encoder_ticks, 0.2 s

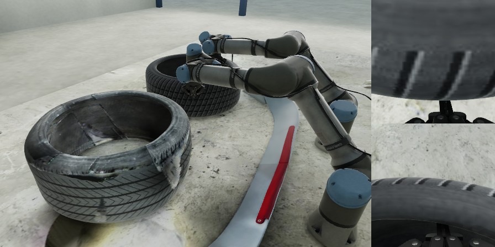R joints -98 -139 -47 -92 47 106, 728 -699 201, -22 -68 -70, -93 35 -5, 0. L joints -111 -137 -52 -68 78 45, 732 -204 159, 12 -30 -95, -92 -39 1, 0. Camera 201 1022 788, 37 -78 -51, -90 -43 0
933,470,1514,1001,2578,3258,0,790,487,1457,1271,2935,2556,0

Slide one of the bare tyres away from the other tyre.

933,469,1515,999,2577,3260,0,790,489,1456,1273,2935,2556,0
